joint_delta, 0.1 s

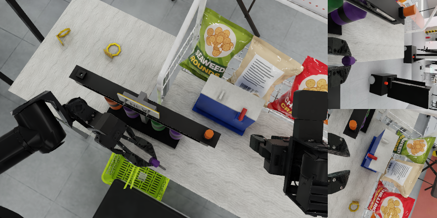R joints -75 -53 60 -119 -161 52 -88, 418 -124 298, 37 15 -91, 39 -92 1, 30. L joints 14 48 -8 -120 14 12 -69, 269 98 115, -7 -87 -48, -100 6 3, 20. Camera 208 27 975, 23 12 -96, 46 -89 0

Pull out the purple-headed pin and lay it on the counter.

R500500500500500500500499 L453398420638474383509489
